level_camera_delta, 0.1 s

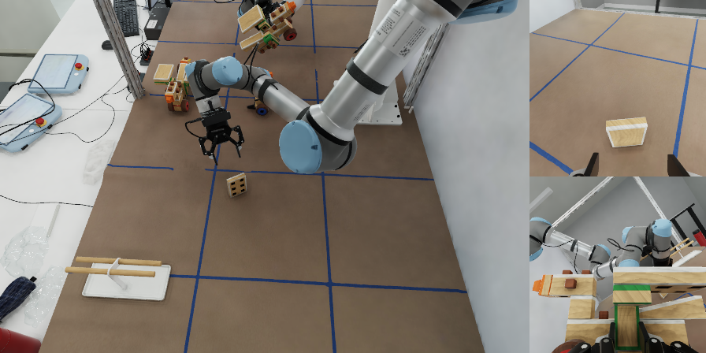R 8 725 1213, 10 7 -99, -81 58 -4, 31. L -124 885 688, 27 75 -60, -93 6 -36, 77. Camera 1007, 0 82 58, 100 0 0

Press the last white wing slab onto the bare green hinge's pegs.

R494499502499501491469 L503512495490488503501
